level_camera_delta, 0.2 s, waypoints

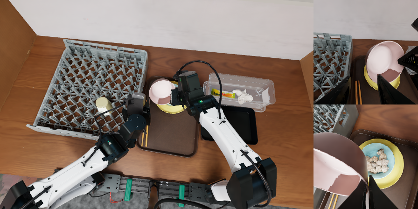R 94 717 339, -26 79 55, 96 17 21, 4. L -41 661 277, 23 35 91, 97 -11 -20, 37. Camera 899, 2 93 37, 100 -2 0

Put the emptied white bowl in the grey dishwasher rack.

R493474499500505501496 L497506500500495500499
